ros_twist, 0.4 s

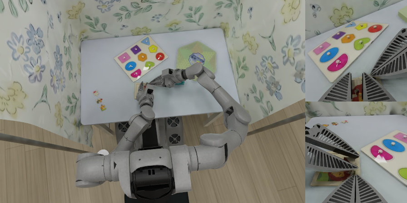R 494 -44 20, 10 78 -61, 99 -12 0, 0. L 490 1 34, 80 -1 -59, -23 -93 -29, 22. Camera -11 -11 1272, 29 -2 -96, -10 -99 -1

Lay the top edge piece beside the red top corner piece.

right_twist: {linear: {x: 0.000, y: 0.001, z: 0.000}, angular: {x: 0.00, y: 0.00, z: 0.00}}
right_gripper: {position: 0.000}
left_twist: {linear: {x: -0.001, y: 0.000, z: 0.002}, angular: {x: 0.00, y: 0.00, z: 0.00}}
left_gripper: {position: 0.018}
